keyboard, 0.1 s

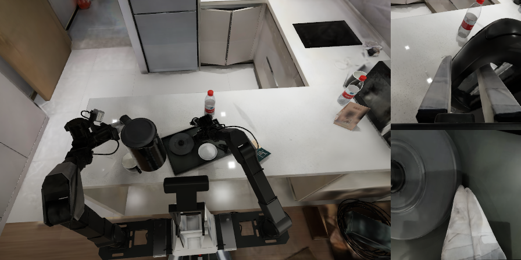R -29 1004 587, -55 78 30, 73 27 63, 0. L -315 703 489, 64 27 72, 76 -35 -55, 29. Camera 1022, -2 84 54, 100 2 0

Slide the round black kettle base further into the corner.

R> a3 s1 L> x29
